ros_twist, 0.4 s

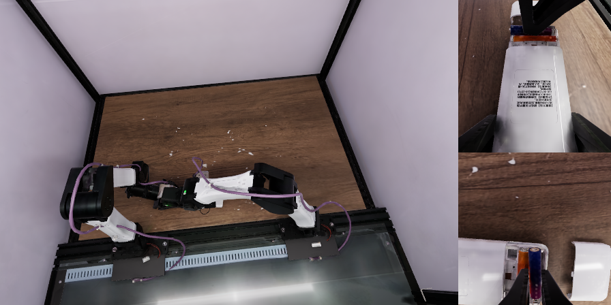R 146 61 35, 33 -8 -94, -7 -100 5, 10. L 163 160 14, -14 -82 -56, -99 17 0, 53. Camera -145 -25 921, 48 -3 -88, -11 -99 -2

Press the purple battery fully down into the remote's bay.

right_twist: {linear: {x: 0.013, y: -0.008, z: -0.022}, angular: {x: -0.01, y: 0.02, z: -0.11}}
right_gripper: {position: 0.025}
left_twist: {linear: {x: -0.001, y: -0.001, z: 0.000}, angular: {x: 0.00, y: 0.00, z: 0.00}}
left_gripper: {position: 0.012}
